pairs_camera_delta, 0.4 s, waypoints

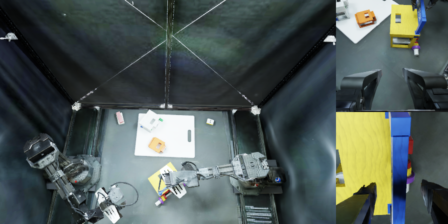R 15 361 1034, -1 42 91, 59 74 -34, 39. L -213 397 968, 47 0 88, 62 71 -33, 38. Camera 1254, 3 -42 -91

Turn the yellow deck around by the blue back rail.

R: position x=+0 y=+1 z=+4 rotation rx=-0.2 ry=-0.3 rz=+0.0 grip=-39 | L: position x=+2 y=+5 z=+4 rotation rx=+0.9 ry=-0.6 rz=+0.2 grip=+1
